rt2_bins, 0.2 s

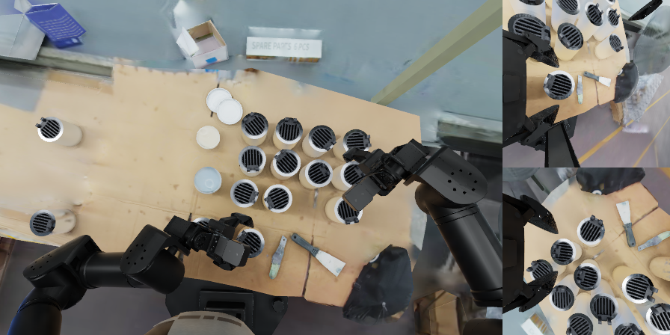R 430 -395 140, 0 1 -100, 71 70 0, 92. L 217 -87 120, -19 -55 -81, -95 31 1, 92. Camera 341 -89 980, 11 0 -99, 4 -100 0

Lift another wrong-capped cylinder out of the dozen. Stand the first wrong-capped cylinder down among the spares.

0 128 128 128 128 128 128 0 132 147 144 129 129 141 0
